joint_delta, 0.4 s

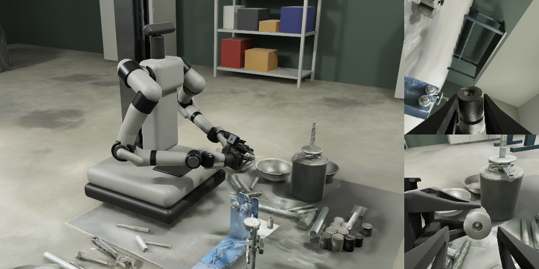R joints 25 25 -26 -125 -3 9 -44, 397 102 261, 31 94 -15, 94 -32 -7, 50. L joints 46 51 -2 -136 132 2 -14, 408 145 250, 94 -33 -6, 18 35 92, 27. Torso joints 43. Base. Camera 1064 -1358 947, -48 81 -34, 86 52 0

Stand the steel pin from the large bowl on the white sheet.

R491480486521488500505501 L500500500500500500500473 B500500500
